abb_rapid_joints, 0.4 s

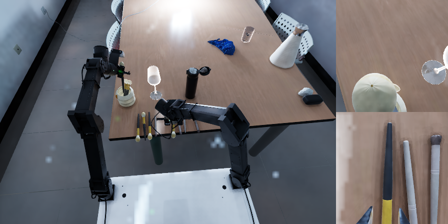R joints 47 111 82 -44 20 49, 329 -34 58, 41 -5 -91, -8 -100 2, 24. L joints -4 126 134 -56 14 16, 560 224 227, 62 -30 -72, -43 -90 1, 13. Camera -179 22 881, 57 -3 -82, -8 -100 -2
T_ROB_R: MoveAbsJ [46.8,111.5,81.8,-44.3,19.7,48.8], vmax, fine, tool0;
T_ROB_R: g_MoveTo 23.7;
T_ROB_L: MoveAbsJ [-4.5,126.0,134.4,-55.7,14.3,15.8], vmax, fine, tool0;
T_ROB_L: g_MoveTo 12.8;

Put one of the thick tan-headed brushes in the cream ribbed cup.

T_ROB_R: MoveAbsJ [45.4,114.5,80.1,-39.1,19.4,47.5], vmax, fine, tool0;
T_ROB_R: g_MoveTo 22.7;
T_ROB_L: MoveAbsJ [-4.5,119.4,112.0,-39.3,14.3,15.8], vmax, fine, tool0;
T_ROB_L: g_MoveTo 0.0;
